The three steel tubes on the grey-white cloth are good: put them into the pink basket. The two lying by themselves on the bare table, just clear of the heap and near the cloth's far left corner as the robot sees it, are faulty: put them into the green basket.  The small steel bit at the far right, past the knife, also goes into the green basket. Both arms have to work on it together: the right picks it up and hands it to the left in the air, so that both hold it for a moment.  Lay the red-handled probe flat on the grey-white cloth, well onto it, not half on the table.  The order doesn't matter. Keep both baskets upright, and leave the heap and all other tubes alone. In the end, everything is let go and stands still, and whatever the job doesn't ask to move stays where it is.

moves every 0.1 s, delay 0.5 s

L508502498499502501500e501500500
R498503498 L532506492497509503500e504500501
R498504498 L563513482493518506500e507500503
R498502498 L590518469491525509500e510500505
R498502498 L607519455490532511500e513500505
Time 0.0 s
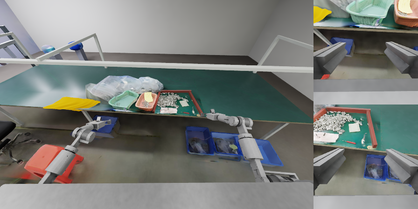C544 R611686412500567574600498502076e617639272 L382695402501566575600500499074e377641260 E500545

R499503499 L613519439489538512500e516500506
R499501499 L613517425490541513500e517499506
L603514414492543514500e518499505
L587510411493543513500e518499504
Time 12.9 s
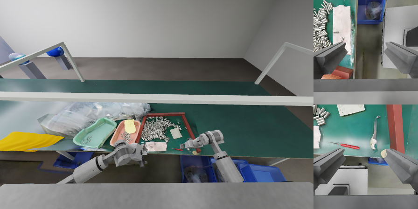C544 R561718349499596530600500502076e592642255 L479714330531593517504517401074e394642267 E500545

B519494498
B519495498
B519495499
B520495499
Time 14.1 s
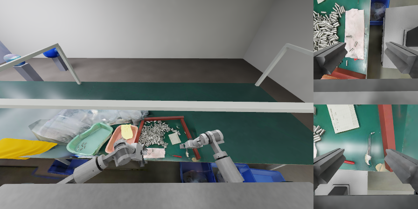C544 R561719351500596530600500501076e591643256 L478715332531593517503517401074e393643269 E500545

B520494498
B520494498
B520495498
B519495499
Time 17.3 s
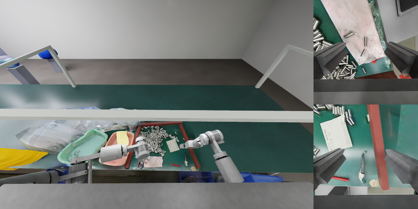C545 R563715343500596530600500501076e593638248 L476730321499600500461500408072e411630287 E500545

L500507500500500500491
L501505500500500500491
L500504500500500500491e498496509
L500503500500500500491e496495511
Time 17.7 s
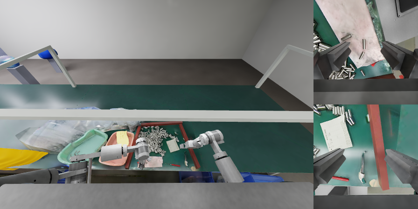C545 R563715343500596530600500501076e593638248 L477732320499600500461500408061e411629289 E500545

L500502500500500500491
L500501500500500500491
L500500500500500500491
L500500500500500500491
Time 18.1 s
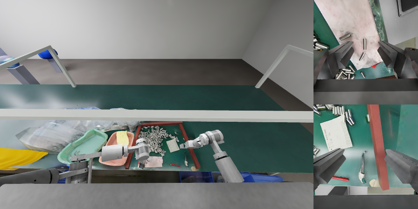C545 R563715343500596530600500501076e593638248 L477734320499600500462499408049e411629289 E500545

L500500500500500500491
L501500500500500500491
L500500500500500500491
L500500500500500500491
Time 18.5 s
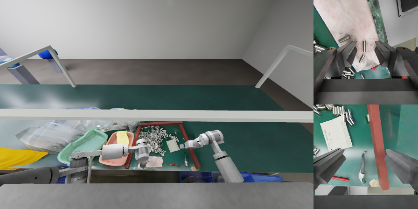C545 R563715343500596530600500501076e593638248 L477735320499600500461499408035e411628292 E500545

L500500500500500500491
L500499500500500500492
L500500500500500500494
L500500500500500500495
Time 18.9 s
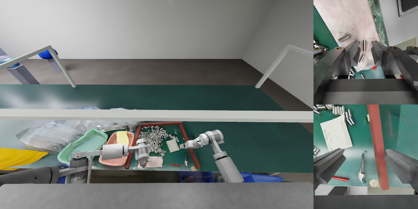C545 R563715343500596530600500501076e593638248 L477735320499600500461499408022e411627292 E500545

L500500500500500500495
L500500500500500500495
L500499500500500500495
L500500500500500500495
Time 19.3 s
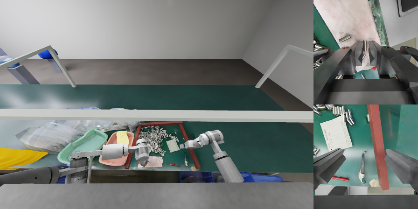C545 R563715343500596530600500501076e593638248 L477735320499600500461500408009e411627292 E500545

L500496500501500499506
L500491500502501498500
L499490500503501498500
L498490500504501497500e481500505
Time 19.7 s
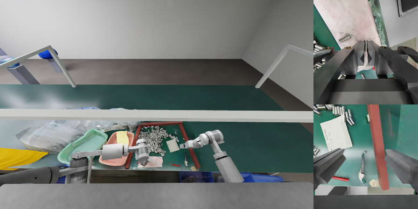C545 R563715343500596530600500501076e593638248 L477735320499600500461500408005e411628292 E500545

L497490499506501495500e473502502
L496491500508502494500
L496497499504501497500
hold
hold
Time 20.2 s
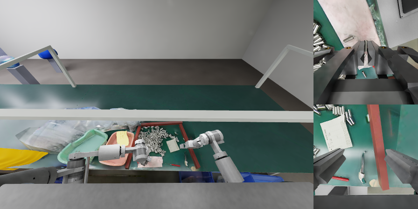C545 R563715343500596530600500501076e593638248 L478731320503600503461504408005e406629291 E500545

hold
hold
L492494506502500501500e494501498
L471480521505500503500e480503494
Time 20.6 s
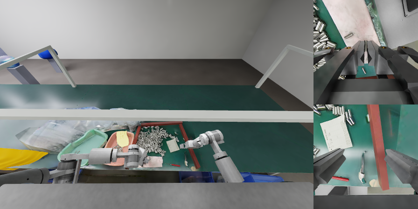C545 R563715343500596530600500501076e593638248 L476729319508599511460513409005e397630290 E500545

L446464536508499505500e466505489
L425454547511496507500e458504486
L423455543510494507500e462502486
L443468528507495506500e474501490
L476487510503498503500e490500496
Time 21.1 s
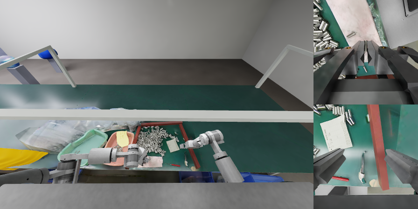C545 R563715343500596530600500501076e593638248 L474726322508599513459515410005e395630290 E500545

L495498501
hold
hold
hold
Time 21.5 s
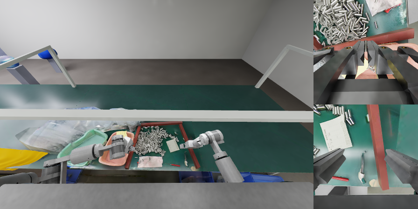C545 R563715343500596530600500501076e593638248 L446708339497596527462524411005e381632285 E500545

L480520492495497501500e490501493
L441554477486491502500e472501481
L431559471484490502500e468500479
L465528484493495501500e484499489
L492506495
hold
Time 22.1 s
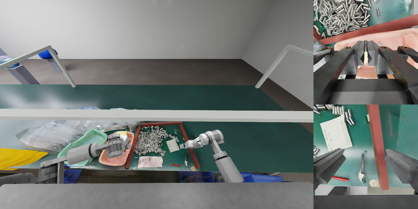C545 R563715343500596530600500501076e593638248 L441708340495596527463523410005e377632283 E500545

hold
hold
L501504500495500497500
L501508500491499494500
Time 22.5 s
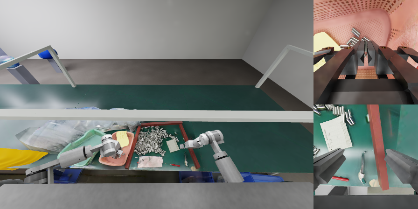C545 R563715343500596530600500501076e593638248 L421725331491599511471508405005e369632277 E500545

L501505501494499495500
L500505501497500497500
L500506500497500498500
L500506500
L501504500499500499500
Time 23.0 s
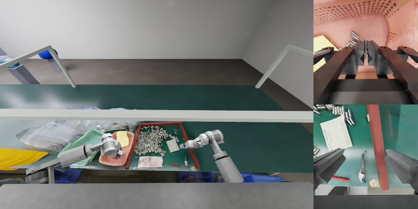C545 R563715343500596530600500501076e593638248 L422726331494600506471504404005e369632278 E500545

L500502500499500499517
L500500500499500500517
L500500500500500500514
hold
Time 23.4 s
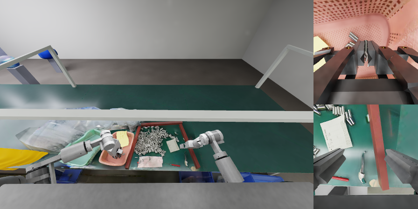C545 R563715343500596530600500501076e593638248 L422729331499600501472500404005e368631281 E500545

hold
hold
hold
L500494500502500502510
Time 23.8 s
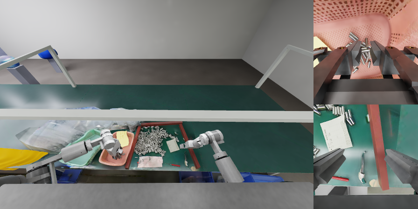C545 R563715343500596530600500501076e593638248 L422729331500600500472500404019e368631281 E500545

L499488501505499504510
L496488502509499508507
L494489502512499511500
L497495500507500507500
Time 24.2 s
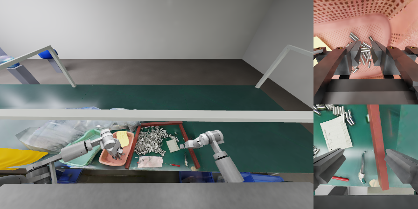C545 R563715343500596530600500501076e593638248 L422729331500600500472500404020e368631281 E500545

hold
hold
hold
hold
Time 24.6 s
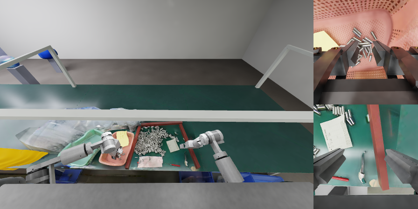C545 R563715343500596530600500501076e593638248 L421725333491599510474507404028e369632279 E500545

L527483512504507499500e514500508
L575448531512519498500e539500521
L586438532514521497500e545499523
L545466516507510498500e524499512
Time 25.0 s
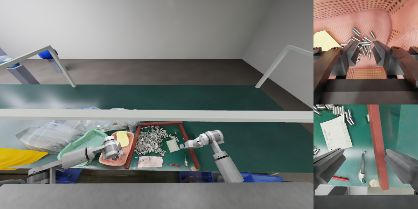C545 R563715343500596530600500501076e593638248 L421725332487598513473509404028e372633278 E500545

L509492504
hold
hold
hold
L507507495498504500500e504500502
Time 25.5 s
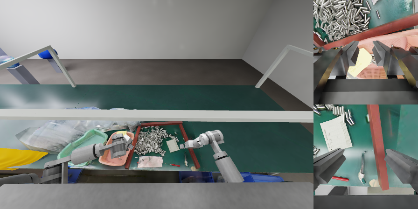C545 R563715343500596530600500501076e593638248 L446707342494596529454523414028e383632284 E500545

L525524485492512501500e515498508
L542539473486519502500e530495515
L549544466483522501500e537492518
L547539467484521499500e537490518
L536529474487516499500e532490514
L521516486493509499500e521493509
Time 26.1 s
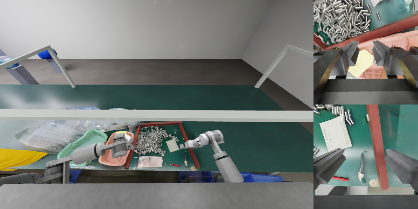C545 R563715343500596530600500501076e593638248 L448710340494596526449520416028e386632286 E500545

L510505495497503499500e508497504
L502500500
hold
hold
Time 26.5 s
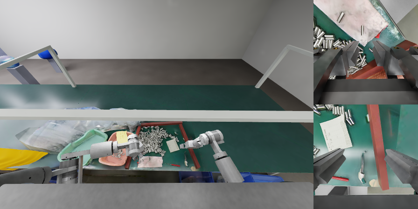C545 R563715343500596530600500501076e593638248 L466727327498600504425502434028e399629292 E500545

hold
L500505501500499500495
L500509502500500500495
L500506501500500500495
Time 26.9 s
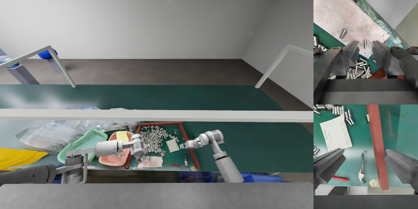C545 R563715343500596530600500501076e593638248 L471730324500600500421500439028e404628294 E500545

L500505500
L500507500
L500506500e500496506
L500504499e499496508
L500502501
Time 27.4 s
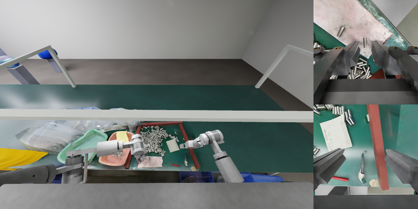C545 R563715343500596530600500501076e593638248 L470732325499600500422499438024e404628294 E500545

L499502501
L500501500500500500495
L500500500500500500495
L500500500500500500491
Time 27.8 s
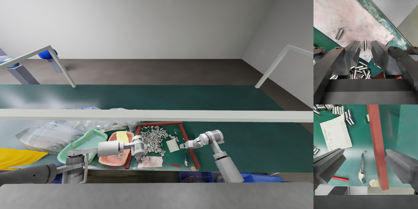C545 R563715343500596530600500501076e593638248 L471734325500600500421500438023e405627295 E500545

L500500500500500500491
L500500500500500500492
L500500500500500500495
L500500500500500500495
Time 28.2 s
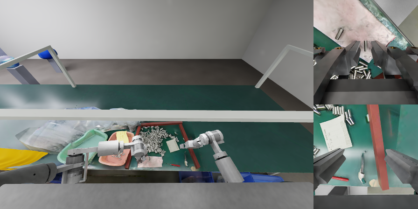C545 R563715343500596530600500501076e593638248 L471735325500600500421500438021e405627295 E500545

L500500500500500500495
L500500500500500500495
L500500500500500500495
L500500500500500500495
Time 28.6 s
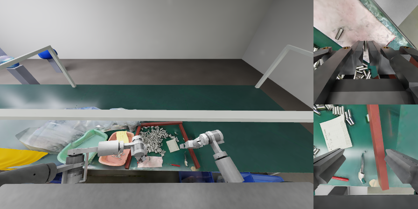C545 R563715343500596530600500501076e593638248 L471735325500600500421500438008e405627295 E500545

L500495500501500499506
L500491500502500498500
L498490500504501497500
L498490500506501496500
L497491500508501494500e469505492
L497492499510501492500e464506488
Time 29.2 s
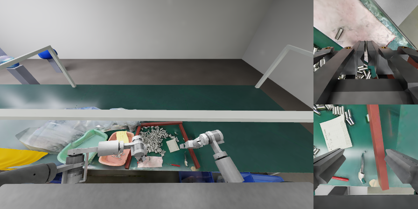C545 R563715343500596530600500501076e593638248 L471734325500600500421500438005e404627295 E500545

L496497499506501495500
L497501499
hold
hold
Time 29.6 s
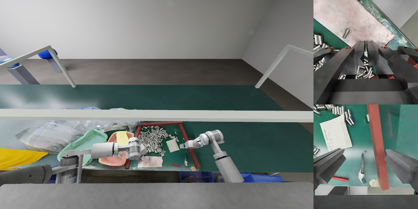C545 R563715343500596530600500501076e593638248 L472730325506600507421510439005e397629293 E500545

hold
L495494505501497500500e497501498
L481478518503491500500e487503492
L462462533507485500500e476504486
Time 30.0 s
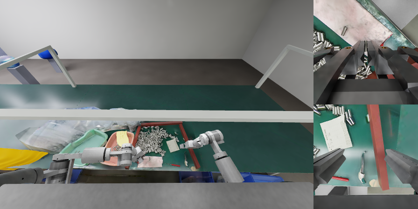C545 R563715343500596530600500501076e593638248 L469729325511598514421517441005e388630290 E500545

L447453540509481501500e471504482
L442454539508481501500e473503483
L457470524506487501500e481502488
L482489508502495500500e492500494
L496499501
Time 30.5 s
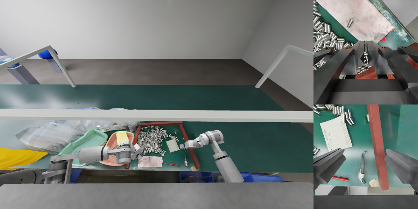C545 R563715343500596530600500501076e593638248 L465722330511598519427521435005e385631288 E500545

hold
hold
hold
L471521490495496503500e489500492
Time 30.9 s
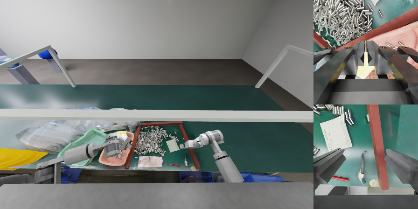C545 R563715343500596530600500501076e593638248 L445707344504595531443527423005e375632283 E500545

L416556469486488508500e467499479
L403559462484486509500e462497476
L452527479492493504500e482498488
L491505495
hold
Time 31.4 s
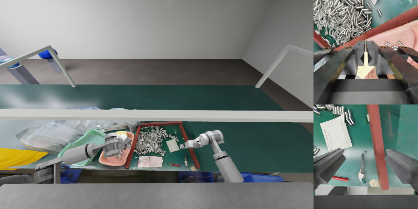C545 R563715343500596530600500501076e593638248 L443708343503596529444526421005e374632281 E500545

hold
hold
L500503500495500497500
L499507500490500495500
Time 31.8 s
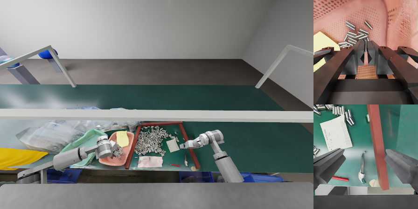C545 R563715343500596530600500501076e593638248 L415725332491599514454508412005e364631275 E500545

L500505500492500496500
L500505501496500497500
L500506500497500498500
L500506500497500499500
L501505501498500499500
L500502501499500499517
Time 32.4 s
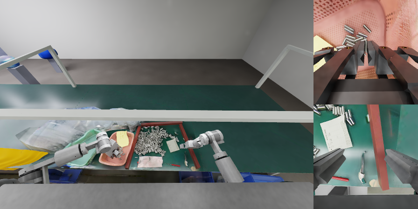C545 R563715343500596530600500501076e593638248 L416727332496600505454503411005e363630278 E500545

L500500500500500500517
L500500500500500500514
hold
hold
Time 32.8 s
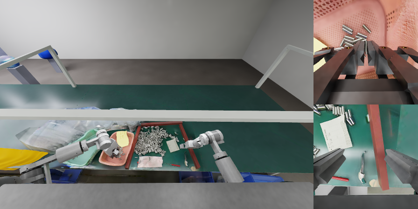C545 R563715343500596530600500501076e593638248 L416729332499600500454500411005e363630280 E500545

hold
hold
L500495500501499502519
L500491500502498504519
